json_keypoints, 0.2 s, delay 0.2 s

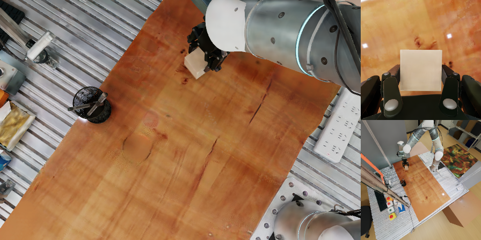R 500 -240 69, 11 32 -94, 95 -31 0, 59. Camera 350 87 1069, 10 -15 -98, -84 -55 0
{"arm": {"points": [487.7, -278.6, 181.9, 462.7, -227.7, 69.0, 538.2, -252.2, 69.1]}}

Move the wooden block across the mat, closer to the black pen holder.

{"arm": {"points": [487.8, -278.6, 170.8, 481.8, -234.1, 57.8, 519.3, -246.2, 57.9]}}
